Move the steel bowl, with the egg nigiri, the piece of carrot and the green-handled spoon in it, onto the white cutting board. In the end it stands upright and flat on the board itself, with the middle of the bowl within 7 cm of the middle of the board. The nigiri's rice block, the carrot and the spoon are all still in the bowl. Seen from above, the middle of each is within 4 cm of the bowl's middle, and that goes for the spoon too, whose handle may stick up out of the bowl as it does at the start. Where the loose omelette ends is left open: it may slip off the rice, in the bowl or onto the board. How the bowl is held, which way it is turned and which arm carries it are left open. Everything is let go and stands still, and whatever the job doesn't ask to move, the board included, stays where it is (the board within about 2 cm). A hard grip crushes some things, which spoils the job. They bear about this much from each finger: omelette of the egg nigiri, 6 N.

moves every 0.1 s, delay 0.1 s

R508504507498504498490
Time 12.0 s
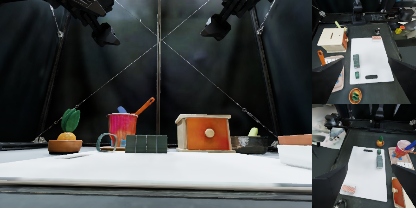C485 R527433318425565489487501599086 L471434325575566493490500400086

R517508514496509496490
R529515524494516493490
R537520530492521491492
R542523534490525490488
R543525535488527490493
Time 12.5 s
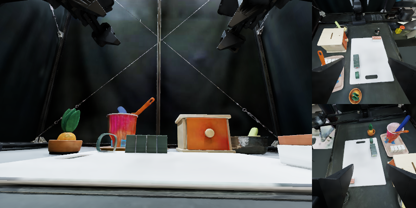C485 R542441329433574502516512598060 L471434325574566493490500400086

R543527534488528491487
R543527533488529492494
R542528533488532493487
R542530533487534493494
R541532532486536494486
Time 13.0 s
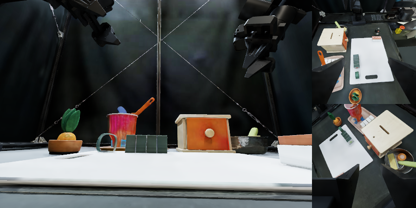C485 R564454346449584518566525570033 L471434325574566493490500400086

R541533531486538495494
R539535530486539497487
R537538529485539498495
R531541526485536499500
R526542523487533500500
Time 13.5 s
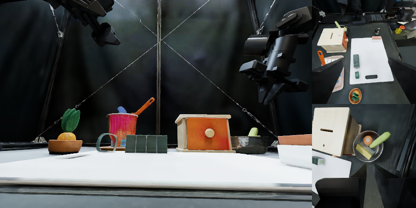C485 R584472360469592522595531507019 L471434325574566493490500400086

R515536514491521500500
R506528509495511501500
R500514504499503501500
R500504501
R500499500
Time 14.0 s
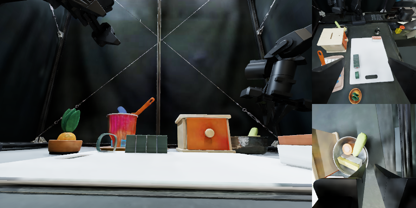C485 R587484364472594520594531485016 L471434325574566493490500400086

hold
hold
hold
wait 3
R497509502
R494518503
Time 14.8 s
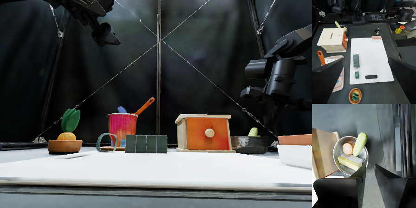C485 R587485364472594521594531485016 L471434325574566493490500400086

R491525504
R491527506
R493523505
R495517504
R498509501499500499484
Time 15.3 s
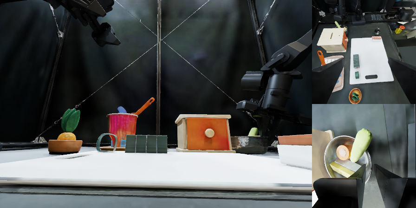C485 R583496367472594521594531485016 L471434325574566493490500400086

R500504500499500499484
hold
hold
hold
hold
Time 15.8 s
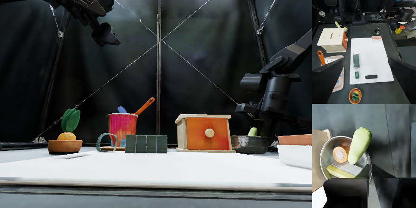C485 R583496367473594520594531485003 L471434325574566493490500400086

R502494500
R504486499
R507475499501496501498
R508468498501492501498
R508469495500490500498
R506474492500490500498
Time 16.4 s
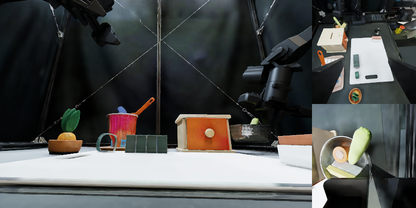C485 R586485366472594518595530493003 L471434325574566493490500400086

R502486494500494501498
R500495498
hold
hold
hold
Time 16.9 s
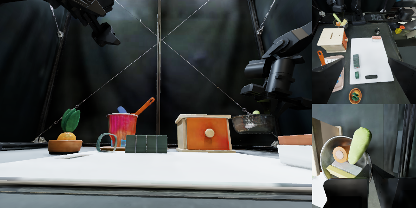C485 R587482364470594516595531498003 L471434325574566493490500400086

R499496494501497500498
R499494486501493500498
R497492477500489500498
R494490472500487500498
R484489467500483500498
R477490463500480500498
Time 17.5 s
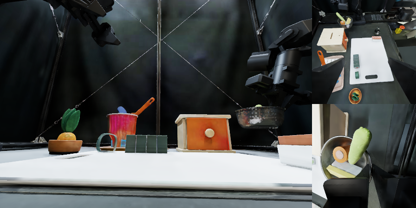C485 R584478353468594510594531517003 L471434325574566493490500400086

R466492465500479500498
R460493467500479500498
R454494471500479501498
R451495473500479501498
R448497476500482500498
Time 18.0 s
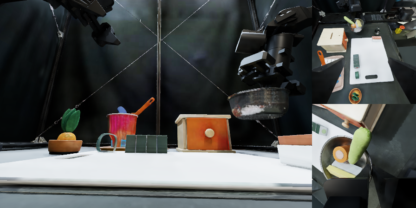C485 R564475338466594498582531549003 L471434325574566493490500400086

R447498476500485500498
R448500475500493500498
R449501474
R448502475
R448505477
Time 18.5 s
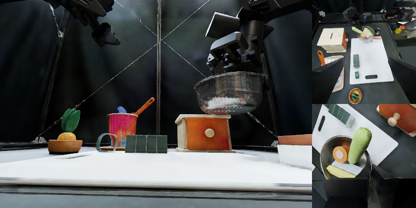C485 R538476325467594493575530559003 L471434325574566493490500400086

R450511479
R452517481
R464525486
R475530491
R488530496
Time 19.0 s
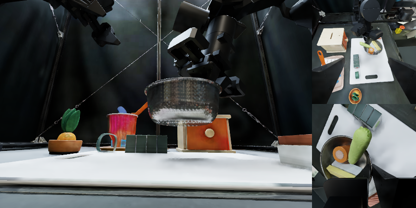C485 R518486317467594493574530560003 L471434325574566493490500400086

R496526499
R499518500
R500514500
R500507500
R500503500
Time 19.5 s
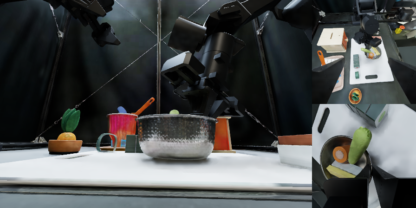C485 R517495316468594493575530560003 L471434325574566493490500400086

hold
hold
R500500501500500500516
R500499500500500500516
R501499499500500500514
R500498500
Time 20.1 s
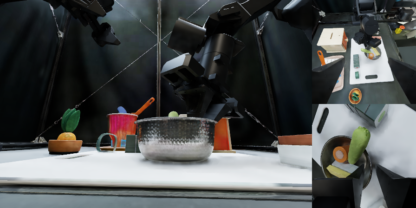C485 R516494316467594493575530560018 L471434325574566493490500400086

R504488501
R509479502
R514462502
R519452503
R518454503500500500518
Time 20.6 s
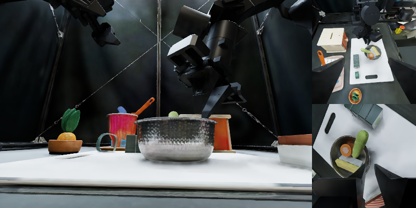C485 R521481317467594493575530559017 L471434325574566493490500400086

R514462502500500500518
R507480502500500499507
R503493500
hold
hold
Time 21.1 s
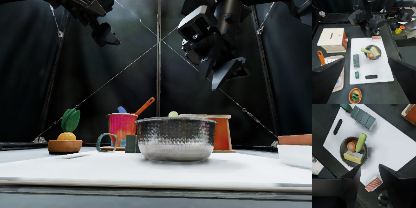C485 R525471318467594494575530559034 L471434325574566493490500400086

hold
hold
hold
hold
hold
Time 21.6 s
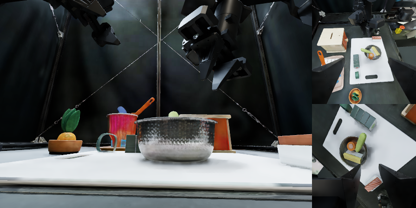C485 R525471318468594494575530559034 L471434325574566493490500400086

hold
hold
hold
hold
hold
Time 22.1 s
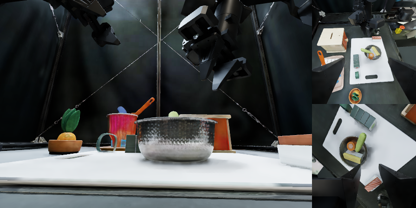C485 R525471318468594494575530559034 L471434325574566493490500400086

hold
hold
hold
hold
hold
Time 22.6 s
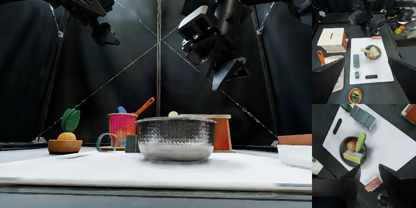C485 R525471318468594494575530559034 L471434325574566493490500400086

done
